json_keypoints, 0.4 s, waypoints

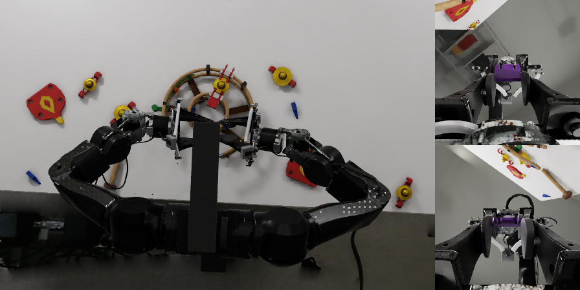R 255 -12 204, 17 95 -26, -82 -1 -57, 36. L 250 21 210, 3 -100 -2, 81 2 59, 37. Camera 10 -17 1560, 15 1 -99, 7 -100 0
{"right": {"points": [234.3, -126.3, 234.8, 277.9, -12.1, 219.7, 231.9, -12.4, 187.8]}, "left": {"points": [245.8, 141.2, 211.7, 272.9, 21.8, 226.5, 226.5, 20.8, 192.9]}}

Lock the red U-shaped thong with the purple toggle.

{"right": {"points": [234.6, -126.2, 234.4, 284.7, -11.9, 223.9, 225.9, -12.3, 183.2]}, "left": {"points": [244.5, 141.2, 209.7, 256.7, 21.5, 214.4, 240.4, 21.0, 202.7]}}
